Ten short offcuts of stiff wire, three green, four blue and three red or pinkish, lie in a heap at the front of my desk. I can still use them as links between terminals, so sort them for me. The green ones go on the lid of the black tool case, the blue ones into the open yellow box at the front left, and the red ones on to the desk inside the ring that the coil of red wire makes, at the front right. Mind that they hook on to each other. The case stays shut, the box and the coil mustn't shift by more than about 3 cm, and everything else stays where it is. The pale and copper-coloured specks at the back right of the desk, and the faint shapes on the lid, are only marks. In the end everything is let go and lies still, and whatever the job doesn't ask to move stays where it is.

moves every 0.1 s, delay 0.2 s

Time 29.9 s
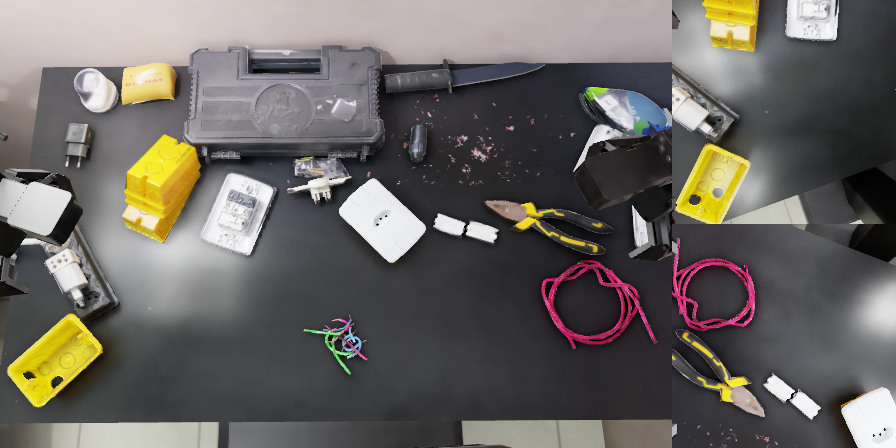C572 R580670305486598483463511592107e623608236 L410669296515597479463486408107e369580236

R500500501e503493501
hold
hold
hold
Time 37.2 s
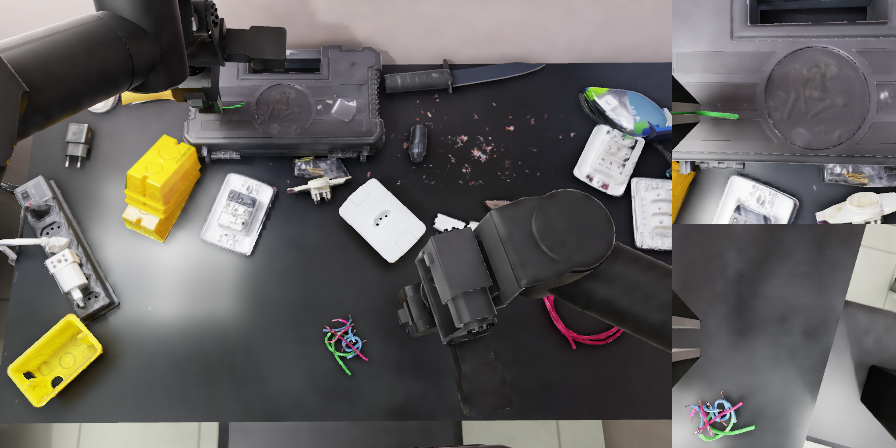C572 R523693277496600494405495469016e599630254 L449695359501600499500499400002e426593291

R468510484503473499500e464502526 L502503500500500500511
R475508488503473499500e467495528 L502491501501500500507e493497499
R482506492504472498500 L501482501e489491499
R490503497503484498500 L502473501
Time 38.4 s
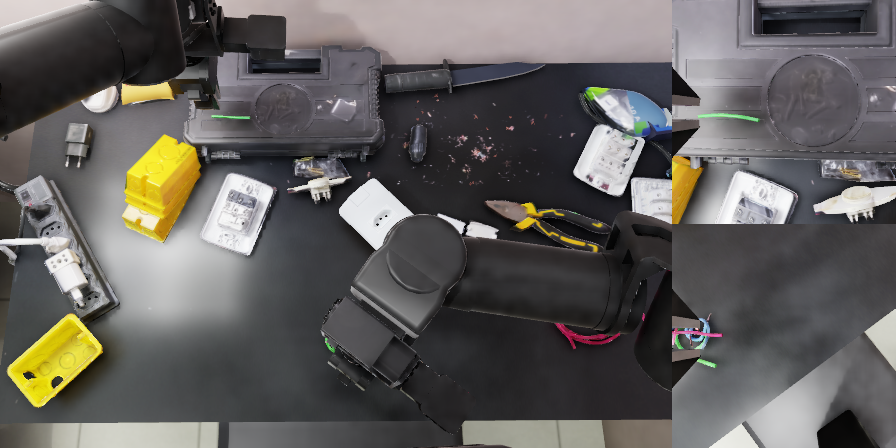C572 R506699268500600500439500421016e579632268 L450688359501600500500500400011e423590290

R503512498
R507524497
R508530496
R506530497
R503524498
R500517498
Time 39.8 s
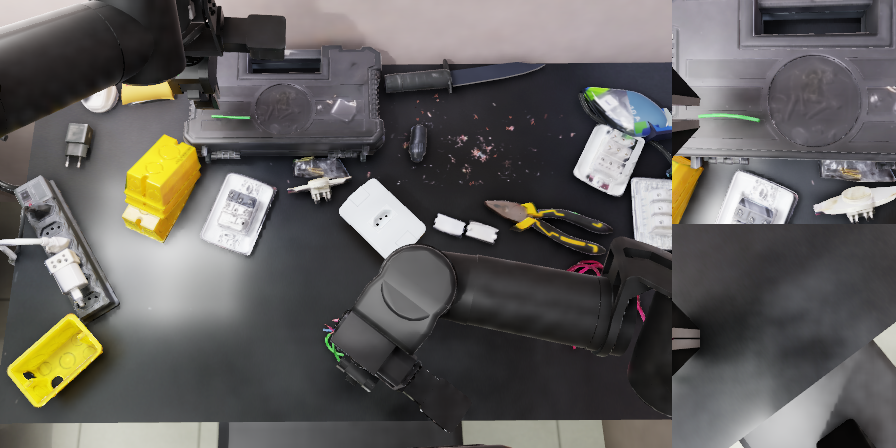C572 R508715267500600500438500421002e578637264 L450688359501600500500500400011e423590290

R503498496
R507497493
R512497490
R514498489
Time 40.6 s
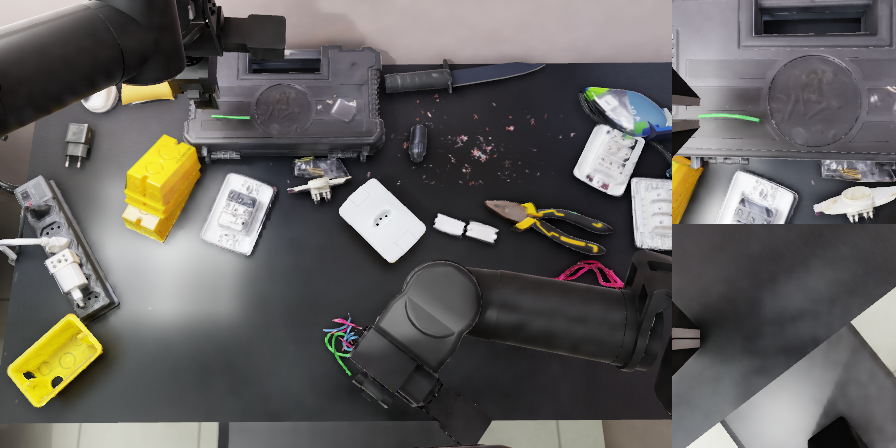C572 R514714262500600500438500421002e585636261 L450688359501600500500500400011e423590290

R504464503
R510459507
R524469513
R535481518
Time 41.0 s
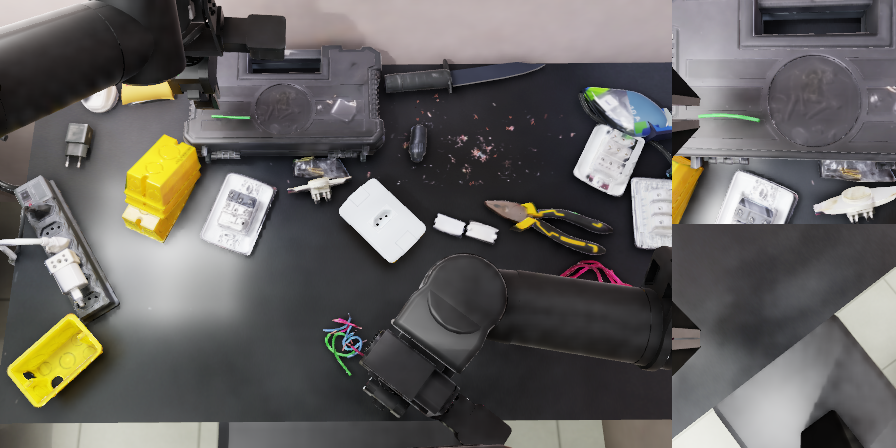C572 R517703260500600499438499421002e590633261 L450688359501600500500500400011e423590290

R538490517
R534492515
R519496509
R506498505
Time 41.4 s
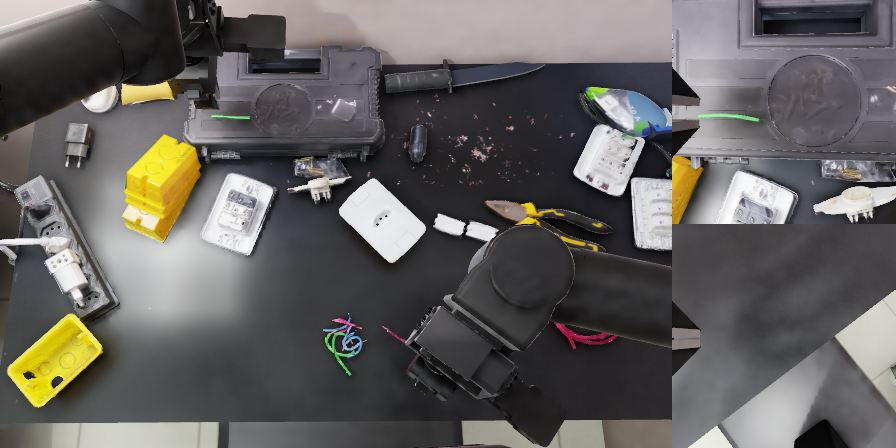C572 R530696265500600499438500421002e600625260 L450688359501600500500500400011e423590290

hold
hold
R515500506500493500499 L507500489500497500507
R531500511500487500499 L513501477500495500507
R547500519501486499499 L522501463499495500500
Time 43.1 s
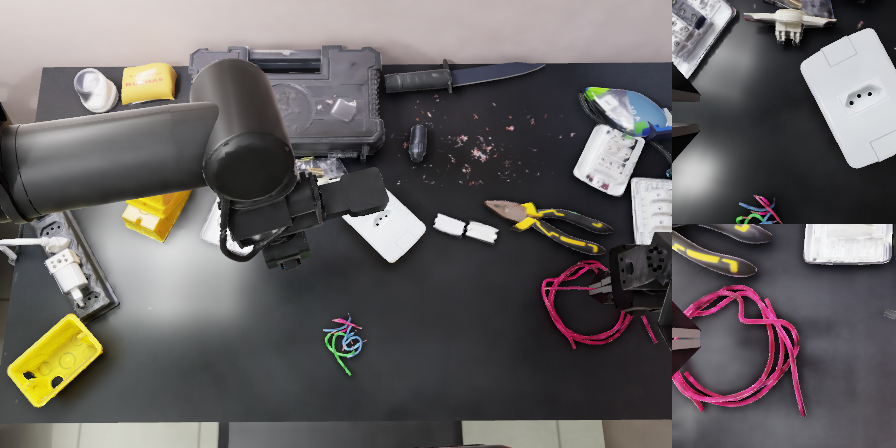C572 R594701289498600503502503400002e627591235 L481691299501600501530500405017e418604286

R506519502500494498499 L526513449500495501500
R502510501500498499514 L524513452499495501500
R501504498499500500512 L521513457498495500500
R500489499500500500508 L516510467499494500500
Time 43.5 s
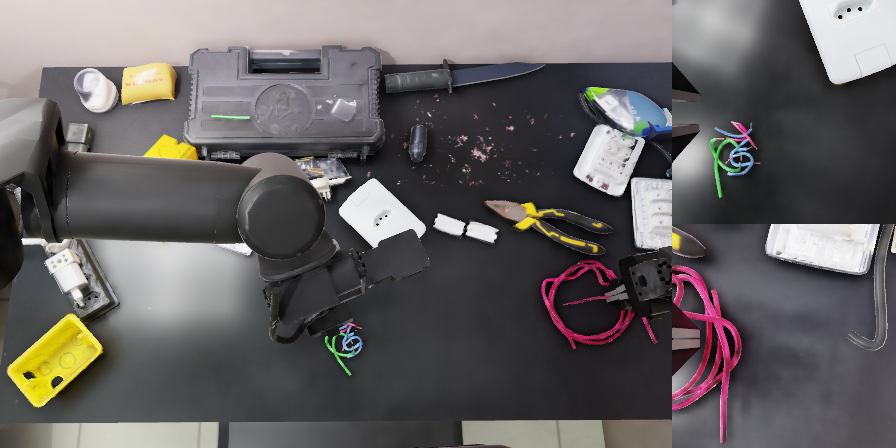C572 R601711289500600501517501402003e626590239 L492694280501600501539501408017e423608286

R500476500e505486489 L513508472499494500500
R500464502 L507505484499497500500
R500457504 L503502492
R500470505 L501501499
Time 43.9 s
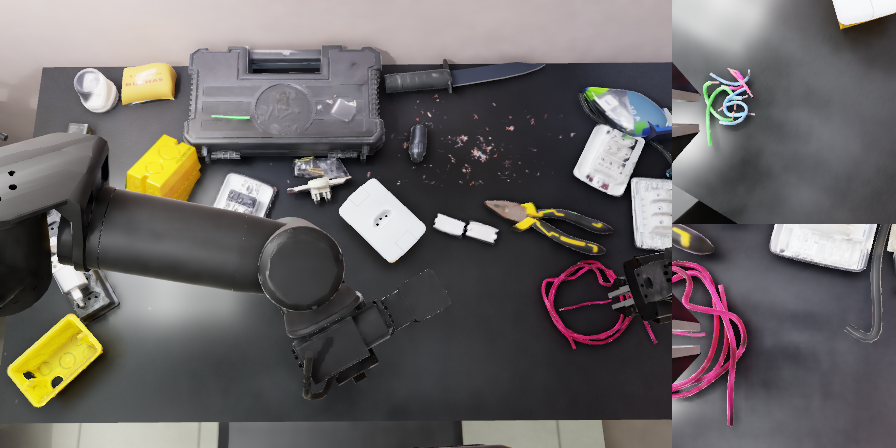C572 R601708288500600500518500402012e627588238 L498698269501600501547500412017e426614284

R499485506
R499495504
hold
hold
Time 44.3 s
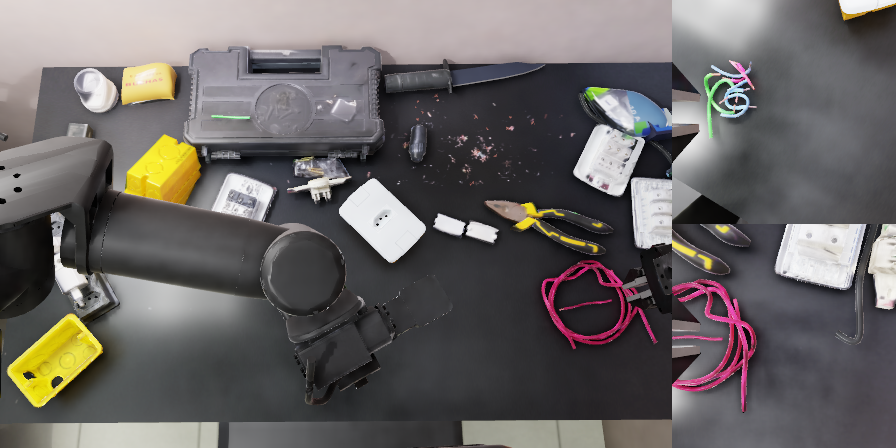C572 R601697289500600501518501402012e628582233 L498698267501600500547499412017e427615284

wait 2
L504511501500502500492
L508522502500503500492
L507527501500503500495
L503527500500503500500
L500522499
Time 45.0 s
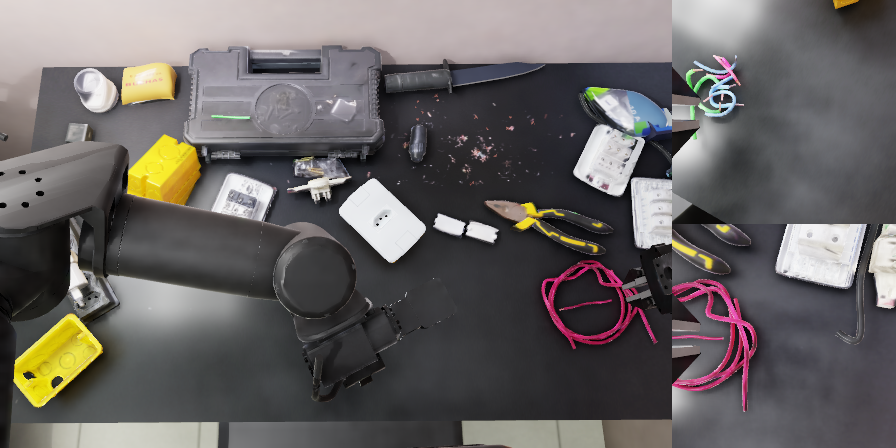C572 R601697288500600500518500402012e628582233 L500704268502600501544500410011e430617284

L500517498
L500511499
L500507499
L500503500500500500489
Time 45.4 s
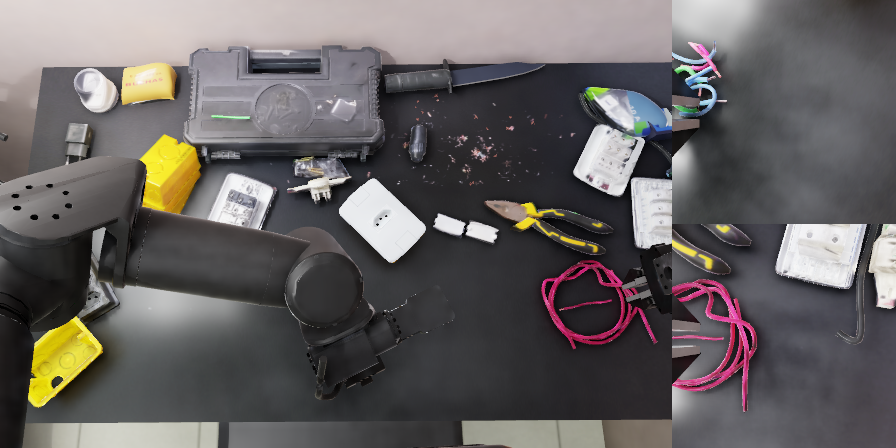C572 R601697288500600501518500402012e628582233 L501712268502600501542500409010e433621282

L500501499500500500489e500505497
Le500505497
hold
L499500502
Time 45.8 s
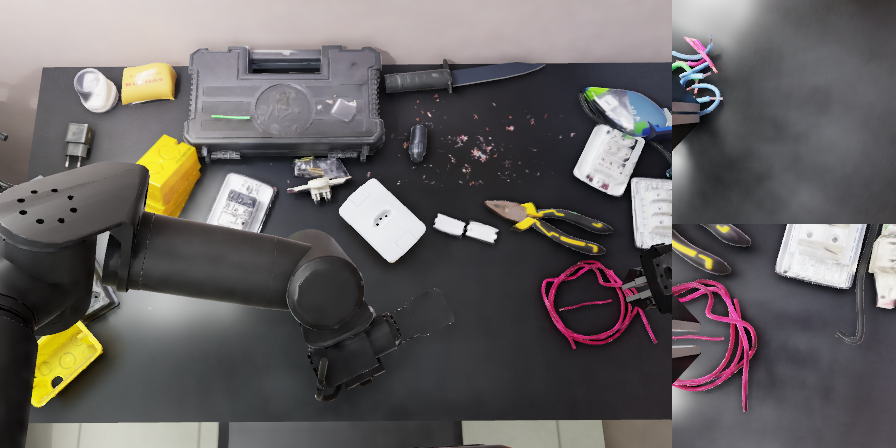C572 R601697289500600501518500402012e628582233 L501713267502600500542500409002e433622282

L499500502
L499492502
L500483501
L500471501
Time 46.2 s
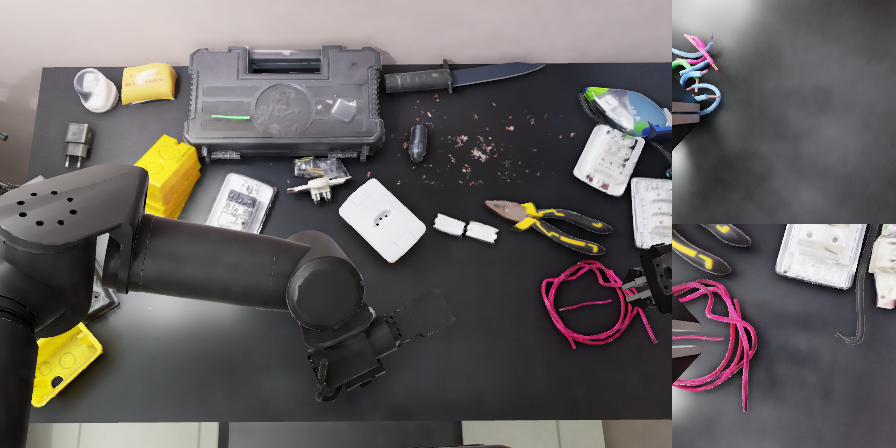C572 R601697289500600501518500402012e628582233 L501713267501600500542500409002e432622281

L498463501
L483466501
L470473500
L459485499
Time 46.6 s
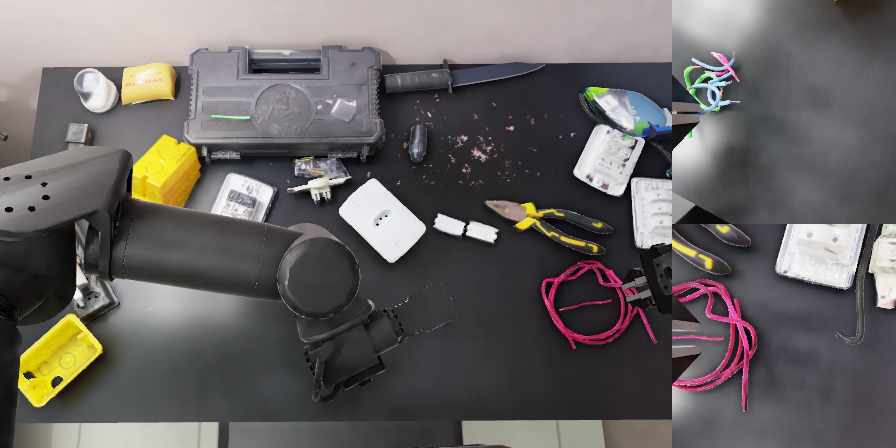C572 R601697289500600501518500402012e628582233 L500703267501600500543500410002e430618283

L457492499
L455496498
L455496497
L455497498
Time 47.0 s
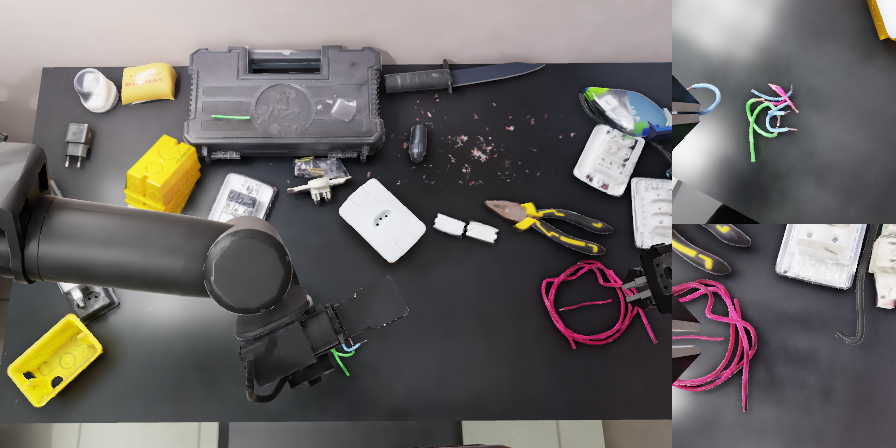C572 R601697289500600501518500402012e628582233 L485696268501600501542500409002e414613281

L455497498
L460496498
L464496498e472484480
L480497499e486488491
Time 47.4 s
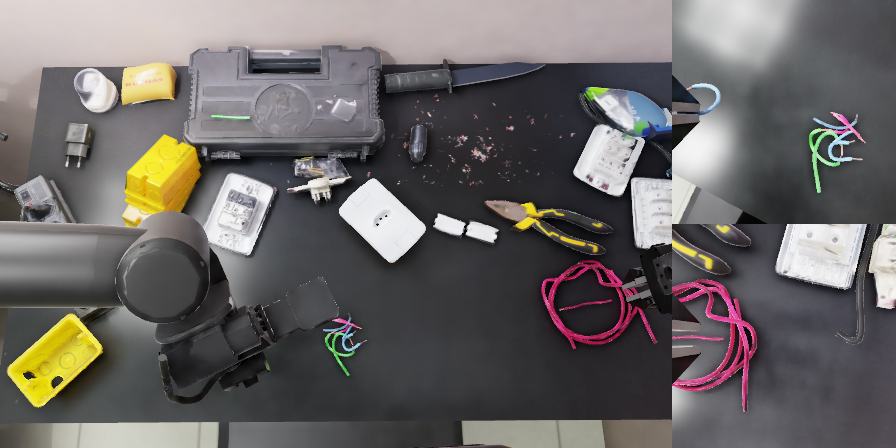C572 R601697289500600501518500402012e628582233 L464695267501600500542500409002e396608272

L493499500
hold
hold
hold
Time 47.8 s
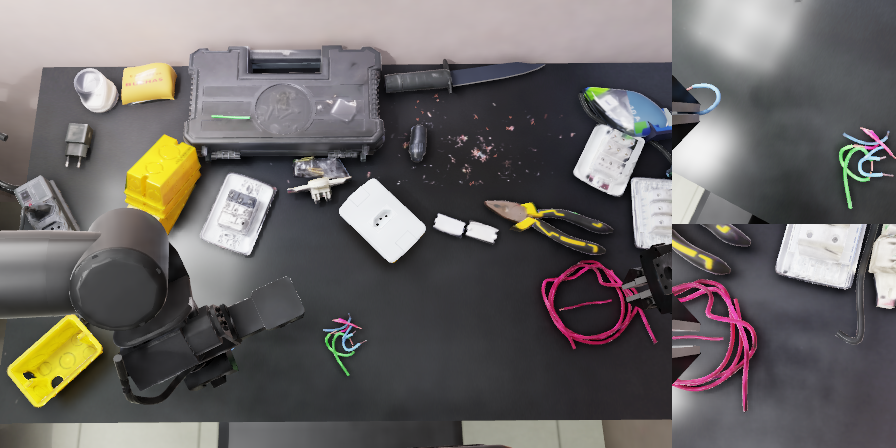C572 R601697289500600501518500402012e628582234 L457694268501600501543500410002e389604267

R488500498500503500500 L482499498499507500499
R476500497500506500500 L464498497500514500499
R460500493499506500500 L446496497501515501499
R452501492499506500500 L439495496500515500499
R446501491499505501500 L433495494500515501499e461466432
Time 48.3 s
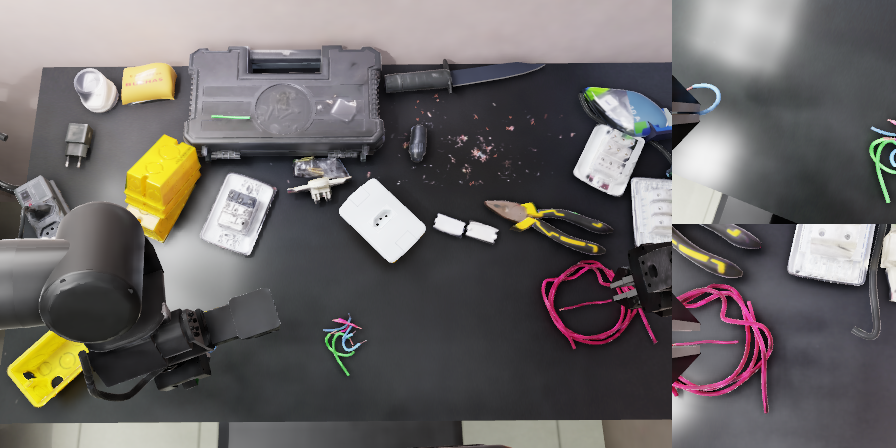C572 R596696289500600501512501401012e627580238 L450695267502600500533499405002e385602264

R444501491499506501500 L427495492500518501499e463472404
R442500492500506500500 L420494489499520500499e472492363
R441500493500505501500 L411492485498523500499e486501342
R463501495 L421492480497521503499e494505364
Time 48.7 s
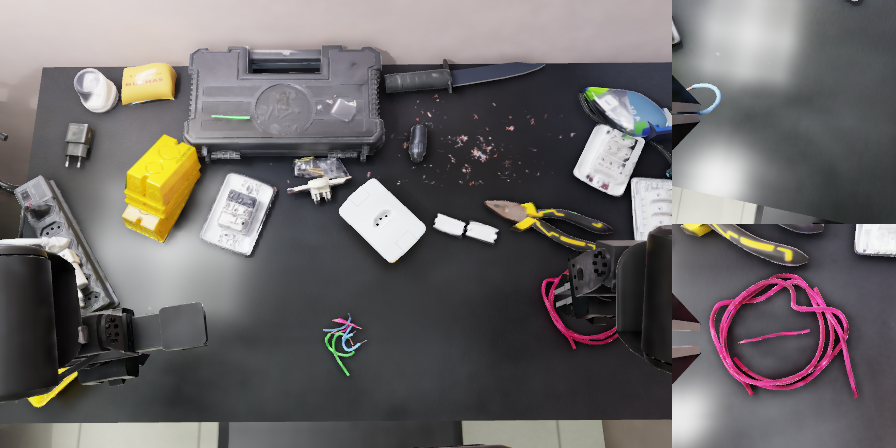C572 R574696286501600501499501400012e619582256 L428694270502600502515502401002e372593242

R465501496500503501500 L410504471496526507499e504506378
R456501495500507499500 L405517466495528508499e510506403
R441500495500507501500 L423536467494525509499e507505451
R441501495500507501500 L450548474495521507499e501503499
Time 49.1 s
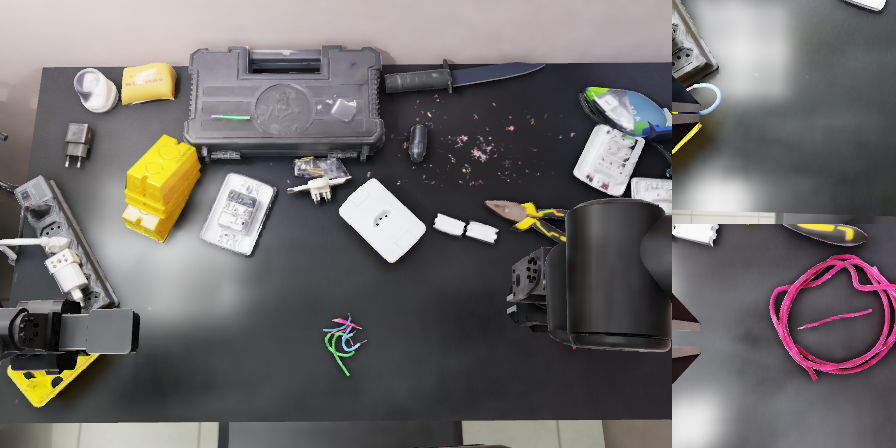C572 R559696284501600501493501400012e611588267 L414693273508600505501505400001e367591216

R442503494500507501500e455520526 L483538488497508502499
R443504494499507501500e453514524 L499524498
R447505496500508500500 L499513497499500500514
R447506496500508500500 L499504498499500500508
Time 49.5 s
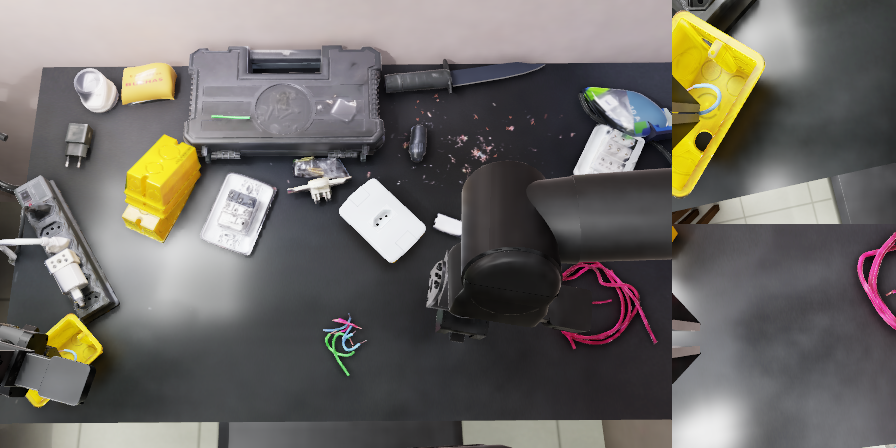C572 R532696281500600500481500402012e592600280 L395708266501600500474501403001e368593210

R454506495500507500500 L500492500500500500505
R460506496500508500500 L500484500
R469505497500508500500 L500475502
R476504497500508500500 L500468503
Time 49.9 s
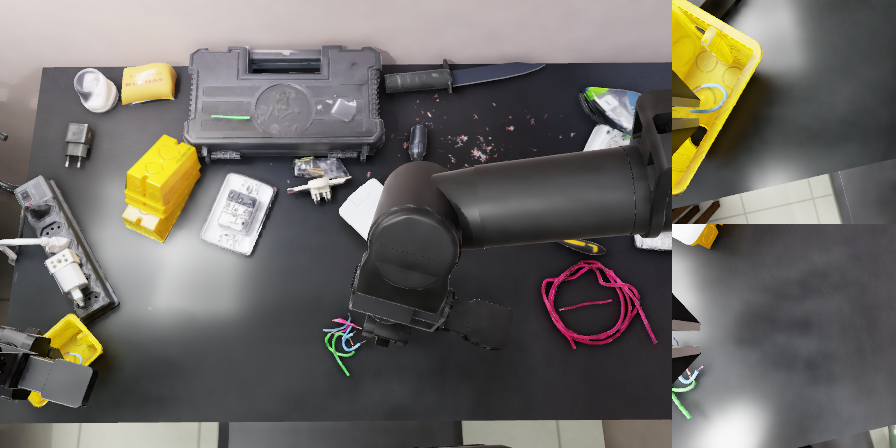C572 R512698280500600501471501404012e575604287 L394708265501600499474499403008e368593210

R489503498500505500500 L501466503
R497502500 L500468503
R501502501 L500481502
R501502501 L499494502
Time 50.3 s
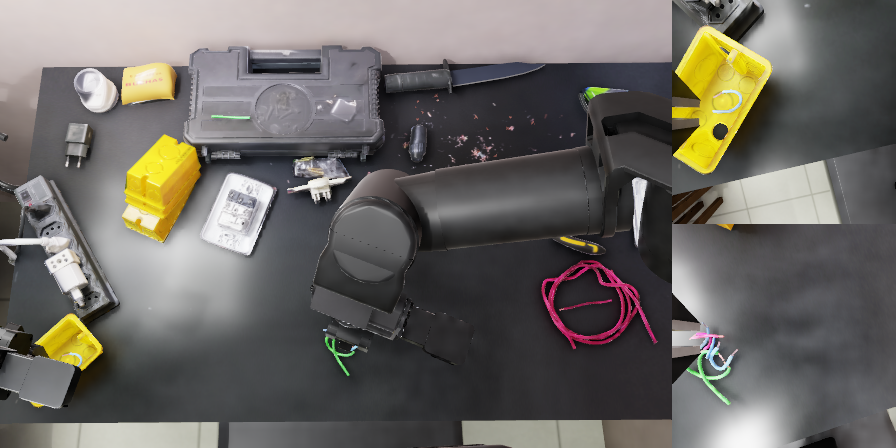C572 R504698279500600501463501407012e568607288 L394698265501600499474499403008e369592200

hold
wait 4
R502511499
R504522499500502500500
R504527497499503500500
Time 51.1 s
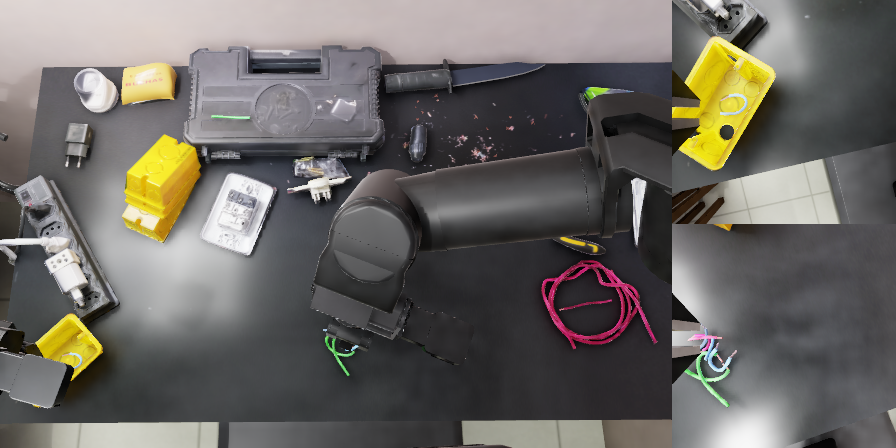C572 R504700279500600501463501407012e568607287 L394693265501600500474500403008e370592197

R503526498
R501520499
R500515498
R499510499e499511495
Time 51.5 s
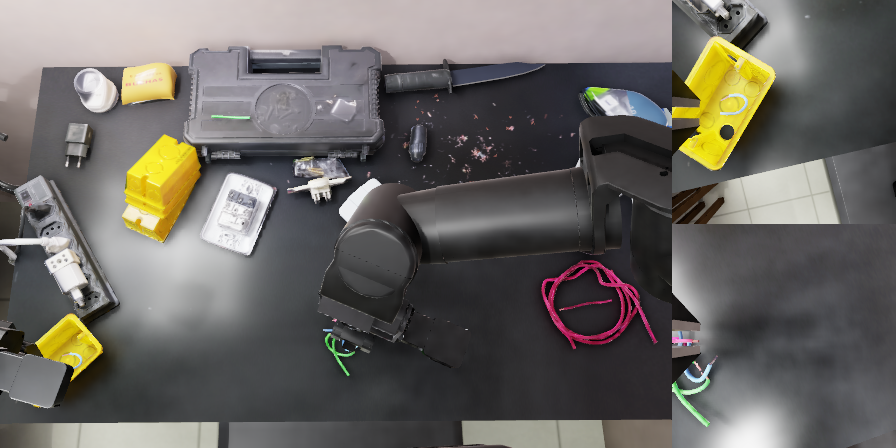C572 R505710279500600501460501408012e568612285 L394693265501600500474500403008e370592197

R500507499e500509495
R499503498499501500488
R500501500500501500488
R499500500500500500495
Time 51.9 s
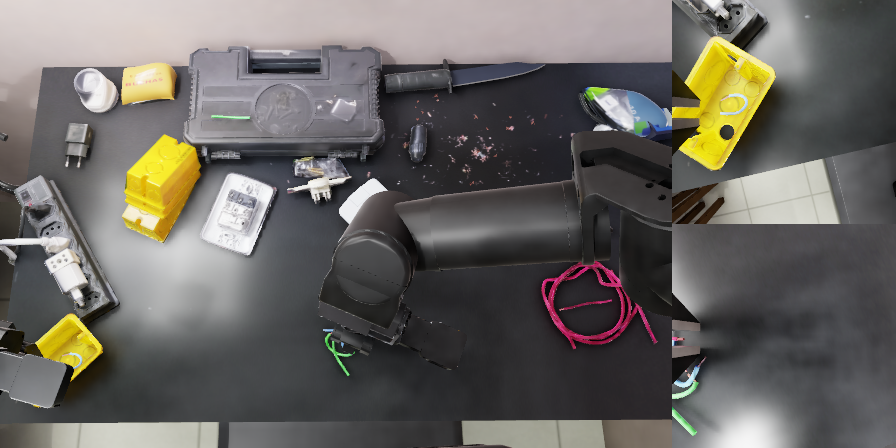C572 R505714279500600500460501408008e567616284 L394693265501600500474500403008e370592197

hold
hold
hold
R500491500
R500483500
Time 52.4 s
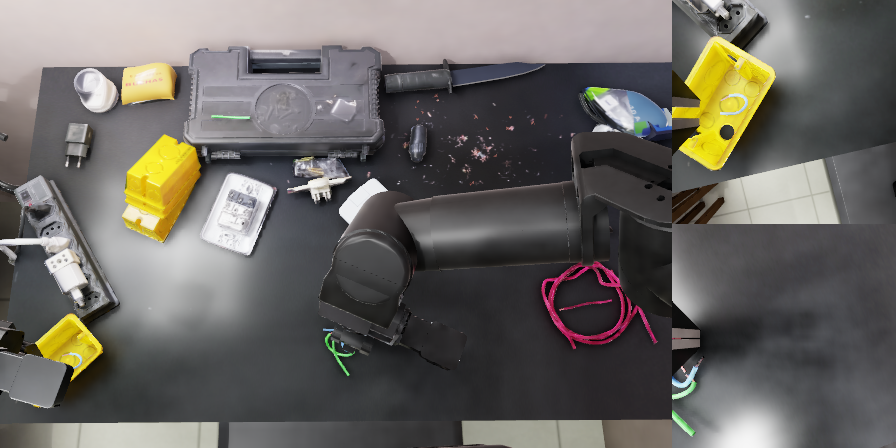C572 R505714279500600500460500409001e567616284 L394693265501600500474500403008e370592197

R501471502
R504463503
R517466505
R531473507
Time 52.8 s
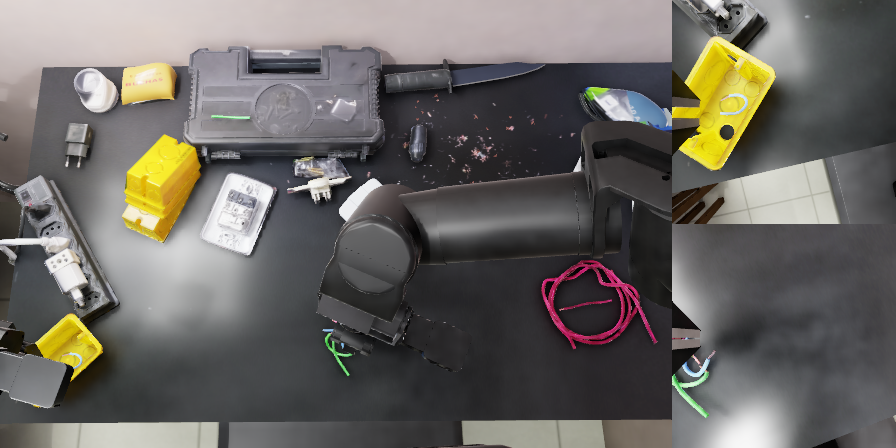C572 R506706278501600499460500409001e570613285 L394693265501600500474500403008e370592197

R542484507
R543491507
R541495505e538496484
R536495504e533496484
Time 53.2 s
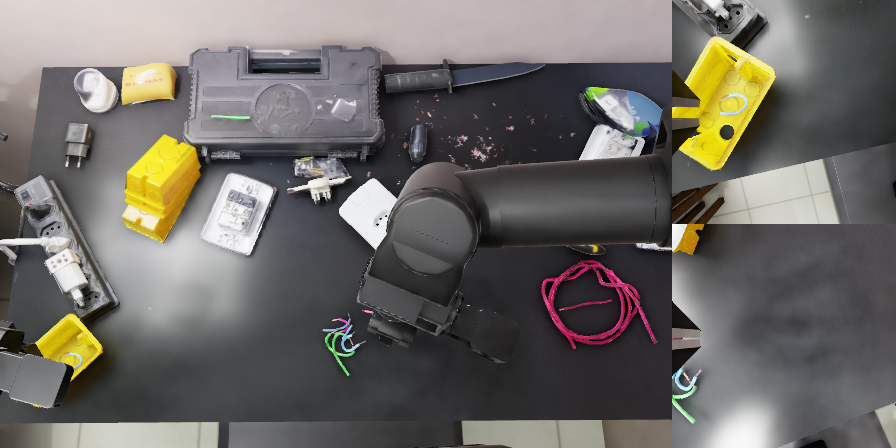C572 R518697280500600500460500408001e582606283 L394693265501600500474500403008e370592197

R519497501
R505498500
hold
hold
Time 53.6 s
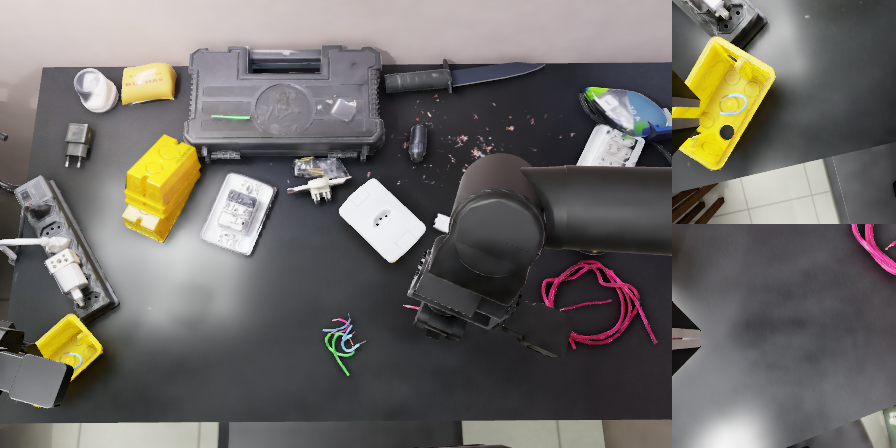C572 R530695281501600500460500409001e593604278 L394693265501600500474500403008e370592197

hold
R516500501500497500500 L515500502500513500500
R532500502500494500500 L530500503500527500500
R548500503500493500500 L548499505500532500500
R554500502500492500500 L556500506499532500500
R559500502500493500500 L564500505499532499500
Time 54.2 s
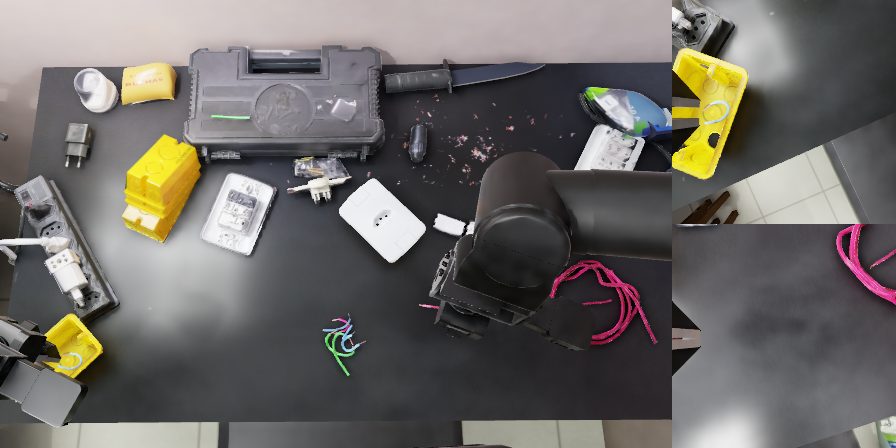C572 R539696282500600500466500406001e599602274 L402693267500600500452500412008e369592203

R559499501500493500500e540472465 L564501505499532499500
R560499500500493499500e536470461 L565501504499532500500
R561500501500493499500 L564500505500532500500
R561501500499493500500 L565500504500533500500
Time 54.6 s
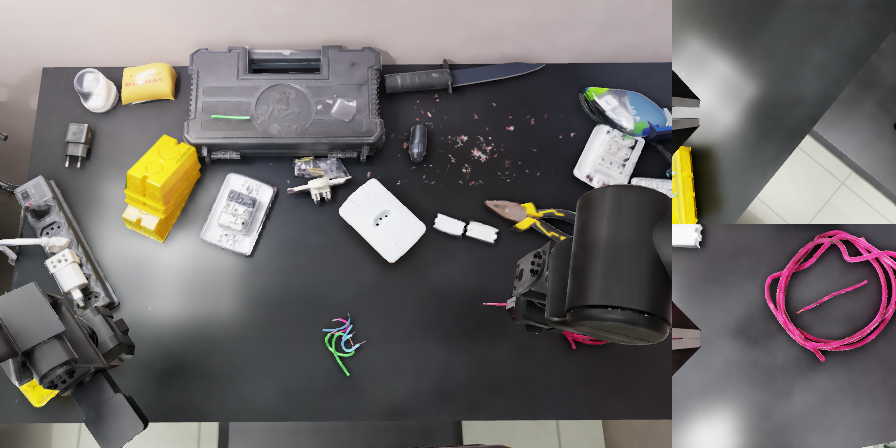C572 R562696284500600501477501403001e615594260 L428693269500600499418500443008e369592228

R562502499499494500500 L564501506500533500500
R555512499499494499500 L564501507500532500500
R551522500500494499500 L563501507500532500500e560499572
R530530498499494499500 L564503507500532500500e568498564
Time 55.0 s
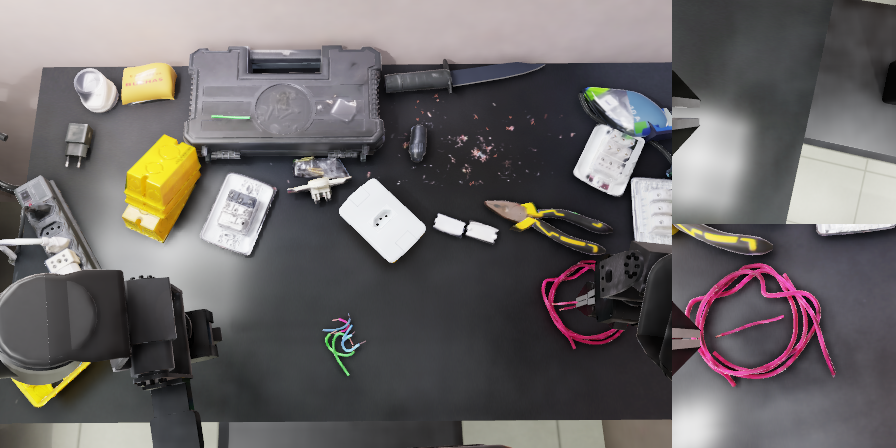C572 R586697284499600501489501401001e626587241 L454693271500600499401500486008e382593261

R515535497499495499500 L563504510501532500500
R502529498499494500500 L563506510501532500500
R503522496499497499500 L563507509501532500500
R501511497499499500514 L558508508501531500500
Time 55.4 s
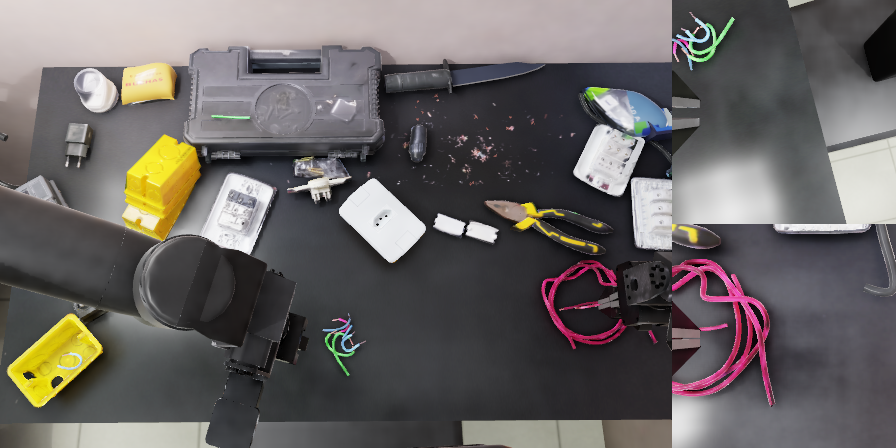C572 R596708285500600502499501400001e626589239 L480694272499600499405500532008e409593284

R501504497499500500512 L551508507500531500500
R502489499500500500508 L539506507500531500500
R501476499 L531504507501531500500e542507500
R500464501e509490473 L516502505502517500500e516515498
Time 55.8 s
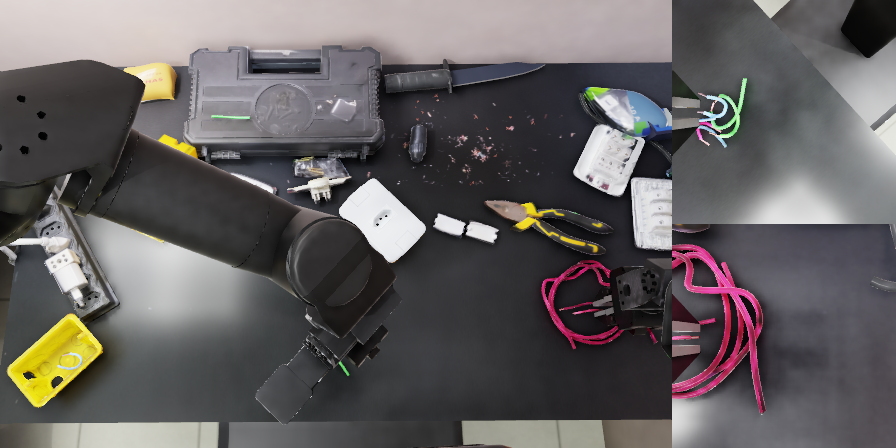C572 R596711284500600500501500400011e626590241 L502698273499600498431501572008e437594292

R499457501e509494466 L508501499
R499473503
R498492503 Le498505499
Le498505499
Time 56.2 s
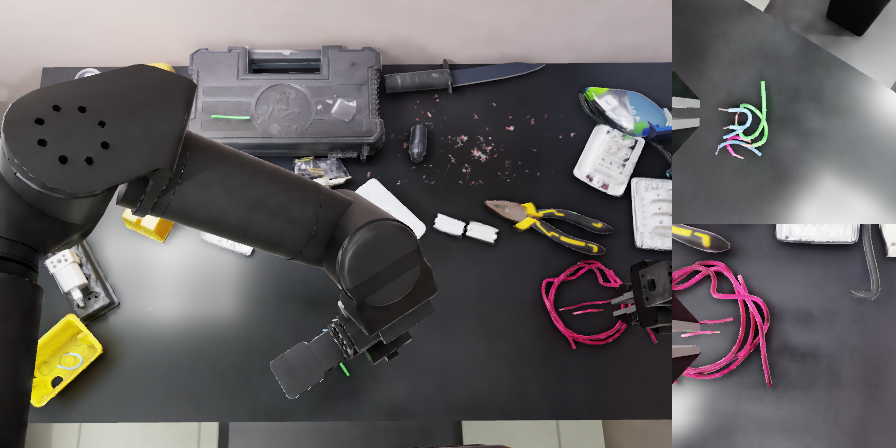C572 R597698284500600500501500400011e629587231 L508699274499600500447500585008e446596292

hold
hold
hold
L497511498500498500500
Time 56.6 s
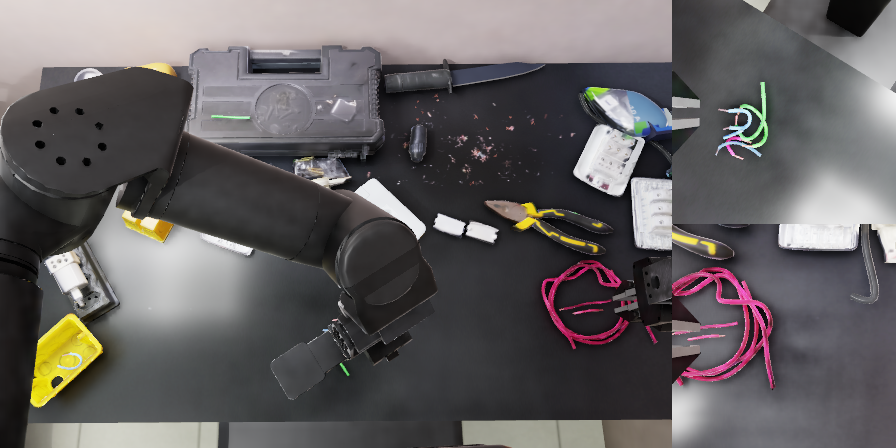C572 R597697284500600501501501400011e629587229 L508699274499600500447500585008e445597292

L495523495500495500500
L493530493499494501500
L495531495499495501500e492535489
L497524497e492533489
L500518495
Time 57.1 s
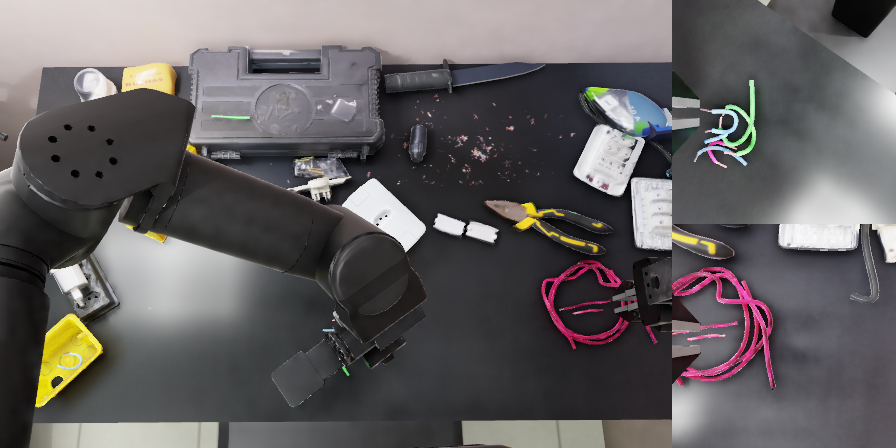C572 R597697284500600501501501400011e629587229 L507707274499600501442499582008e444603290

L502511498
L500508499
L500504498500500500491e496512495
L500502498500500500491e495510495
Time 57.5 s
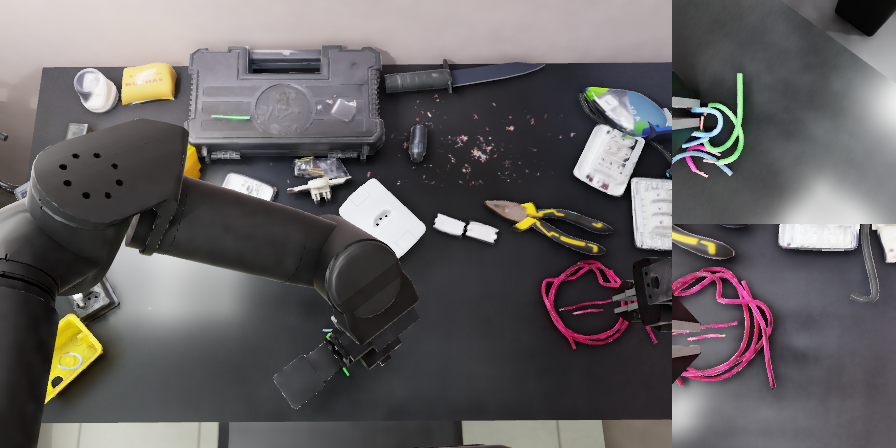C572 R597697284500600501501501400011e629587229 L507714274499600500440500580008e443612287

L501500497
hold
hold
hold
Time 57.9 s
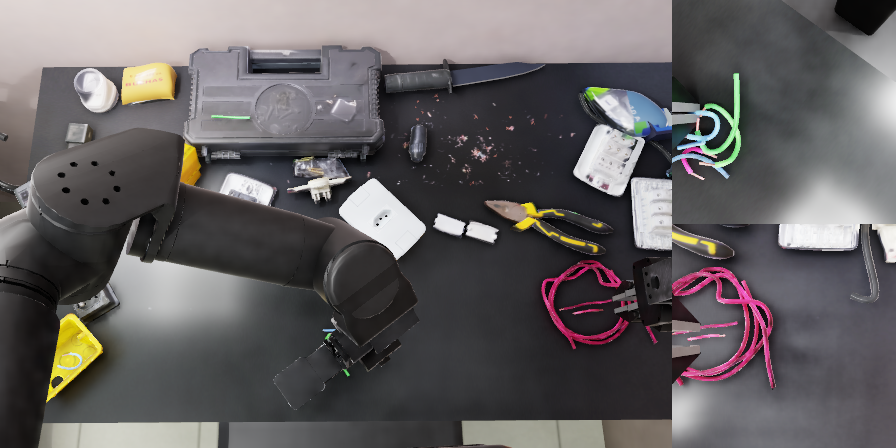C572 R597697284500600501501501400011e629587229 L506714273499600500440499580002e442614286

L504497498
L509494496
L508481497
L504468498e491495502
L492461501e478491503
L482460500
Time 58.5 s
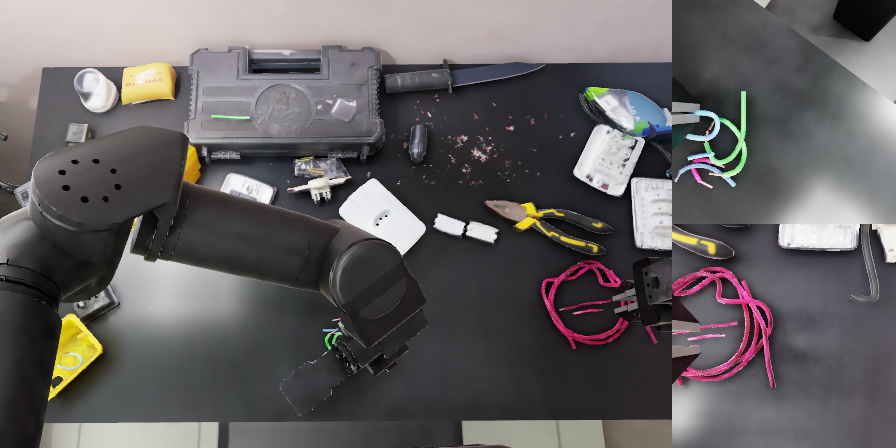C572 R597697284500600501501501400011e629587229 L508709272498600500440499580002e441613287

L466474499
L456487499
L450495496
L450496496
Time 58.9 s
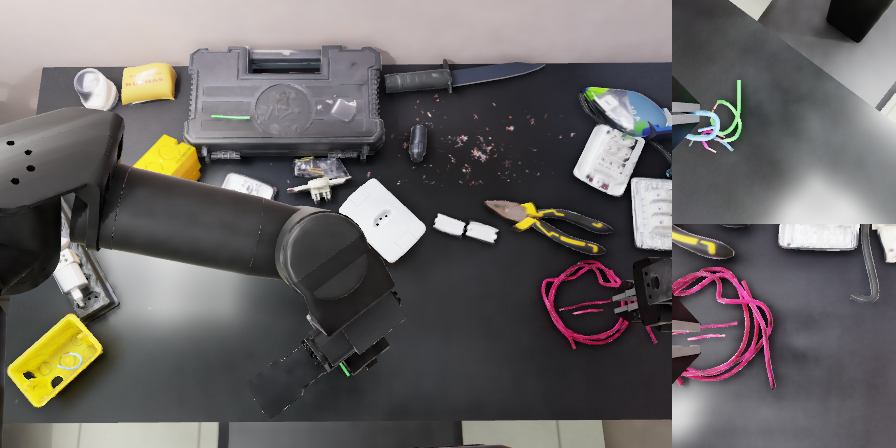C572 R597697284500600501501501400011e629587229 L499697272499600500440500580002e428608287

L449497496
L449497496
L454497496e463483483
L459497496e468483484
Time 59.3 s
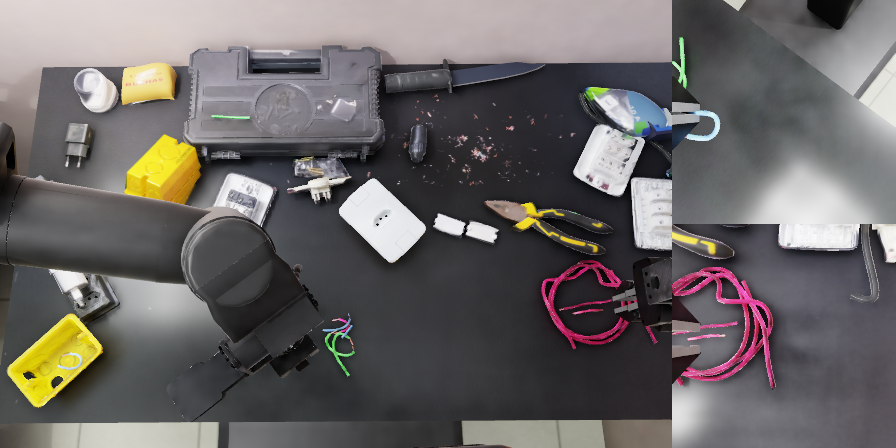C572 R597697284500600501501501400011e629587229 L478695271499600500440500580002e410604282

L476498498
L492499499
hold
hold
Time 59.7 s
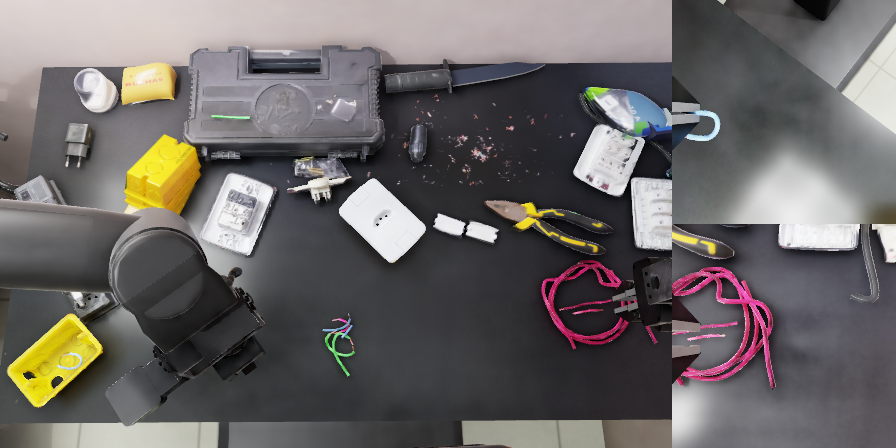C572 R597697284500600501501501400011e629587229 L465695270499600500440500580002e398599276

hold
R489500498500506500500 L483500498500499500499
R478499495500511500500 L467499497500498500499
R464498494500509500500 L450499496500497501499
R458499492500509500500 L444498495500497500499
R451499491499509500500 L440498494499496500499
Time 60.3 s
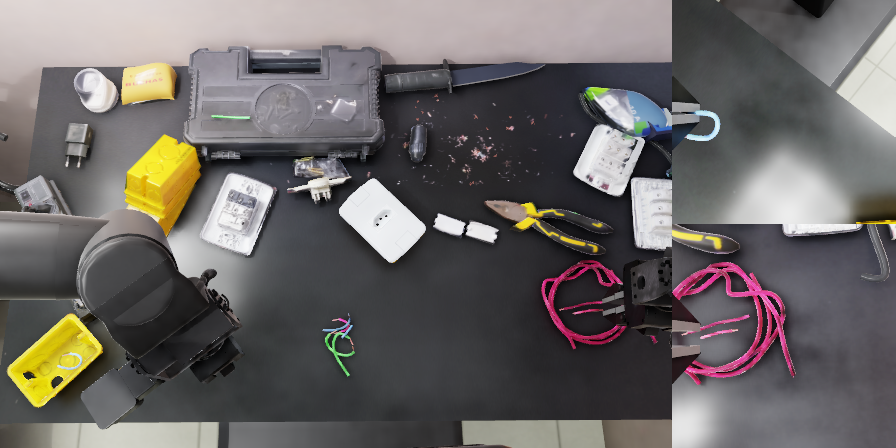C572 R591697282500600501488501401011e627586236 L456694270499600500439500579002e391597270

R449499491499510500500 L439498495500496501499
R446499492500510500500 L439498496500496501499
R448500492500510500500 L440498494500496500499
R447500492500510501500 L439498495501496500499
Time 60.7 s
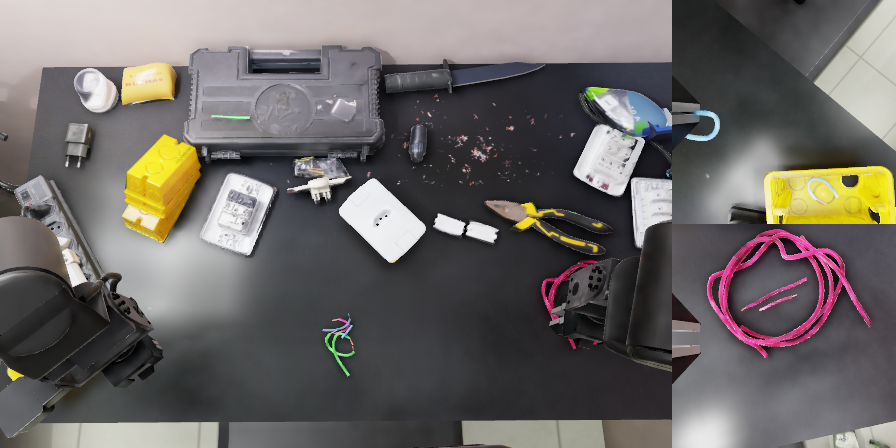C572 R572696278500600500472500404011e620588253 L432694268499600499436500577002e375592251

R448501491500511500500 L439498494500496501499
R448502491500511500500 L445509495500495501499
R449502491500511501500e471525520 L452519496500496500499
R449502490500511501500e471526516 L471529494499496500499
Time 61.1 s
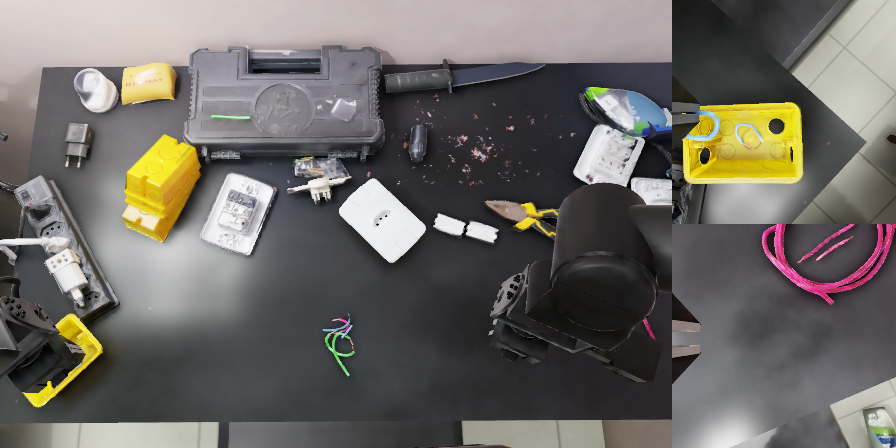C572 R550696275501600500456501410011e609597267 L407694267499600500433500574002e368590229

R448503488500512501500 L489535494499496501499
R448504488500512500500 L498530496
R448504488499511500500 L498522496
R450505488499511501500 L499511497499500500514
